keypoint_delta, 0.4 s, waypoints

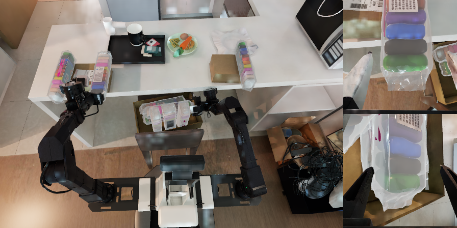R 122 1002 598, -75 57 33, -16 -64 75, 85. L -348 714 495, -2 57 82, 100 0 3, 85. Camera 844, 1 88 48, 100 -1 0

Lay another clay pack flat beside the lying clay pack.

R500499501501504494499500502 L499529519502502497502502499
